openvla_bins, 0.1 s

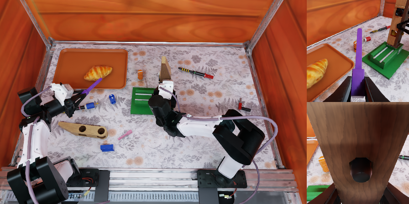R 46 -64 943, 4 -73 69, 100 6 1, 42. L -282 -31 856, 71 -45 54, 67 68 -32, 14. Camera 957, 3 -48 -88

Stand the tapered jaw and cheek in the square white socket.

128 128 128 128 128 128 111 128 128 128 128 128 128 0
